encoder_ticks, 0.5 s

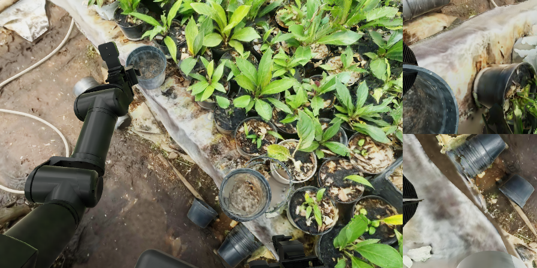R joints 13 -45 36 -112 63 13 49, 279 -194 20, 31 18 -93, 81 46 36, 2. L joints -35 13 13 -45 23 25 18, 626 491 82, 64 39 -66, 60 -79 12, 7. Camera 178 18 965, 33 14 -93, 38 -92 0
2201,1536,2452,770,2759,2200,2610,2,1652,2201,2196,1535,2307,2337,2252,7

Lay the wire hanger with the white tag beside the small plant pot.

2198,1538,2454,772,2761,2197,2609,28,1649,2199,2196,1534,2307,2343,2260,34
